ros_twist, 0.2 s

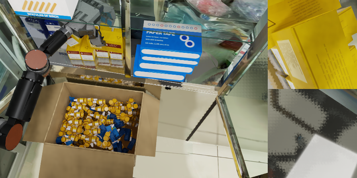R 271 -493 280, 93 -2 -37, -37 -1 -93, 141, tips -101 -34 150, -163 -199 128, -134 -218 125, -105 -236 123. L 667 157 181, 13 -10 -99, 99 2 13, 74, tips -103 55 141, -118 145 144, -90 160 142, -59 170 138. Camera 63 -25 866, 48 4 -88, 9 -100 0

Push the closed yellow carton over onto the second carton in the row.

right_twist: {linear: {x: 0.000, y: 0.000, z: 0.000}, angular: {x: 0.00, y: 0.00, z: 0.00}}
right_gripper: {position: 0.142}
right_thumb: {thumb_x: 0.000, thumb_y: 0.000, thumb_z: 0.000}
right_index: {index_x: 0.000, index_y: 0.000, index_z: 0.000}
right_middle: {middle_x: 0.000, middle_y: 0.000, middle_z: 0.000}
right_ring: {ring_x: 0.000, ring_y: 0.000, ring_z: 0.000}
left_twist: {linear: {x: 0.001, y: 0.005, z: 0.012}, angular: {x: -0.02, y: -0.04, z: -0.01}}
left_gripper: {position: 0.076}
left_thumb: {thumb_x: 0.000, thumb_y: 0.000, thumb_z: 0.000}
left_index: {index_x: 0.000, index_y: 0.000, index_z: 0.000}
left_middle: {middle_x: 0.000, middle_y: 0.000, middle_z: 0.000}
left_ring: {ring_x: 0.000, ring_y: 0.000, ring_z: 0.000}
